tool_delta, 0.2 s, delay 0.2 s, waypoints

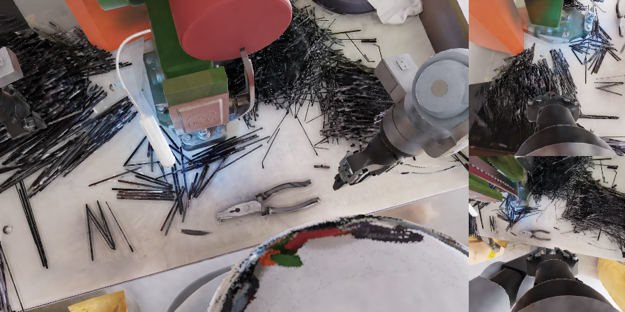R 182 829 180, -26 95 -18, 90 30 32, 30. L -360 915 311, 16 98 8, 42 1 -91, 3. Camera 943, 0 96 27, 100 0 0

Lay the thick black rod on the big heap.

R500499500500500500500 L496495510500500500497
